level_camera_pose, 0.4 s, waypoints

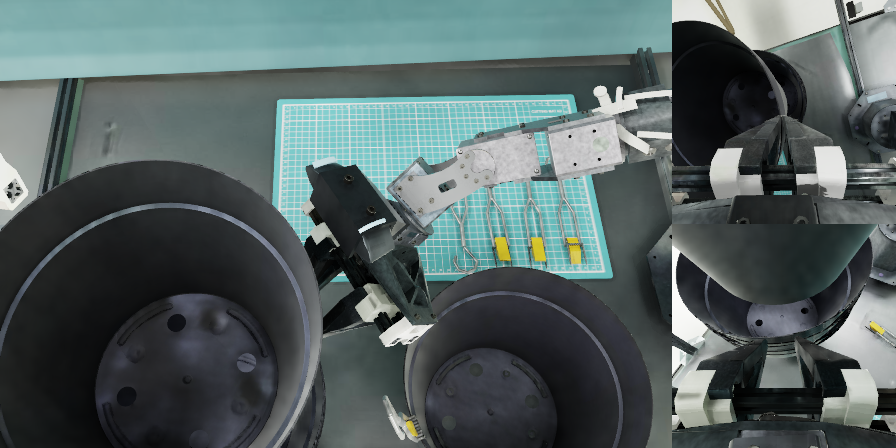R -37 550 184, -69 60 -41, -49 3 87, 29. L -244 354 141, 9 92 -38, -95 19 23, 1. Camera 767, -2 89 45, 100 2 0
R491638296431560459451503587029 L439588285509592462405519523001

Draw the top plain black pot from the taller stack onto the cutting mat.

R491638296432560459451503587028 L439587285510592462405520522000
